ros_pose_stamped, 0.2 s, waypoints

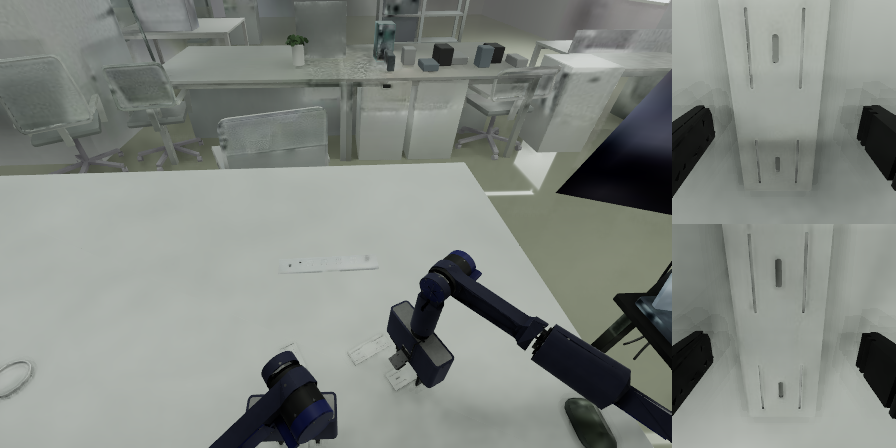R 602 -158 23, 0 1 -100, 89 46 1, 65. L 461 78 23, 0 -1 -100, 4 -100 1, 64. Base. Camera 253 1 742, 76 1 -64, 1 -100 -1
right_pose: {position: {x: 0.6016, y: -0.1584, z: 0.0228}, orientation: {x: -0.518, y: -0.855, z: -0.006, w: 0.003}}
right_gripper: {position: 0.0649}
left_pose: {position: {x: 0.4610, y: 0.0781, z: 0.0234}, orientation: {x: 1.000, y: 0.018, z: 0.001, w: 0.005}}
left_gripper: {position: 0.0640}
base: {forward: 0.0000, left: 0.0000, turn_left: 0.000}

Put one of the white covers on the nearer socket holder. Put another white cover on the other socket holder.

right_pose: {position: {x: 0.6018, y: -0.1582, z: 0.0212}, orientation: {x: -0.518, y: -0.855, z: -0.007, w: 0.002}}
right_gripper: {position: 0.0636}
left_pose: {position: {x: 0.4613, y: 0.0786, z: 0.0211}, orientation: {x: 1.000, y: 0.017, z: 0.002, w: 0.005}}
left_gripper: {position: 0.0633}
